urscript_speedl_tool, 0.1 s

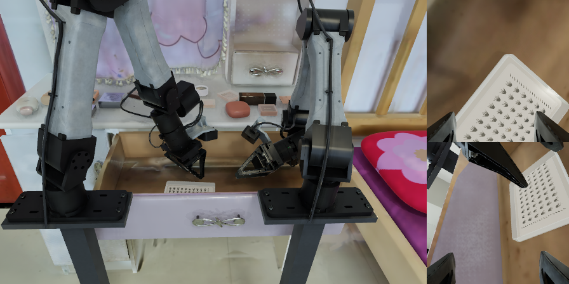R 83 467 582, -89 30 -35, -1 74 68, 67. L -40 495 622, 37 93 2, 60 -22 -77, 60. Camera 413, 1 55 84, 100 -3 0

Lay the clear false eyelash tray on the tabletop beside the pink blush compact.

speedl(in_tool([-0.003, 0.001, 0.003, 0.01, -0.02, 0.02]), a=5) # right
rq_move(80) # right
speedl(in_tool([0.000, 0.000, 0.000, 0.00, 0.00, 0.00]), a=5) # left
rq_move(100) # left
